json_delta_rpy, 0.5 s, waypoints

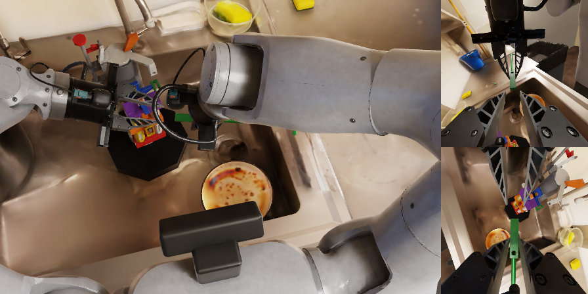R 335 -23 404, 35 21 -91, 92 -25 30, 14. L 352 46 410, -12 -90 -42, -89 28 -35, 24. Camera -71 19 1115, 43 -9 -90, -21 -98 0

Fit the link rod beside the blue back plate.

{"right": {"position": {"x": -0.1, "y": 0.3, "z": 0.1}, "rotation": {"roll": 0.1, "pitch": -0.1, "yaw": 0.0}, "grip": 0.00}, "left": {"position": {"x": -4.7, "y": -32.3, "z": -17.0}, "rotation": {"roll": 0.2, "pitch": 3.1, "yaw": 1.6}, "grip": 0.31}}
